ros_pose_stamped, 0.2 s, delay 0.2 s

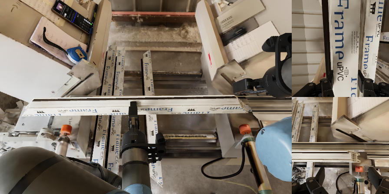R 377 -301 517, 47 2 -88, 3 -100 -1, 87. L 418 35 366, 99 4 -14, -14 -3 -99, 48. Camera 11 8 975, 60 -2 -80, -1 -100 2
right_pose: {position: {x: 0.3766, y: -0.3005, z: 0.5175}, orientation: {x: -0.970, y: -0.011, z: -0.241, w: 0.010}}
right_gripper: {position: 0.0870}
left_pose: {position: {x: 0.4175, y: 0.0353, z: 0.3657}, orientation: {x: -0.549, y: 0.516, z: -0.461, w: 0.468}}
left_gripper: {position: 0.0476}

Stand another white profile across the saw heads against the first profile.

right_gripper: {position: 0.0876}
left_pose: {position: {x: 0.4200, y: 0.0244, z: 0.3422}, orientation: {x: -0.541, y: 0.522, z: -0.456, w: 0.477}}
left_gripper: {position: 0.0082}
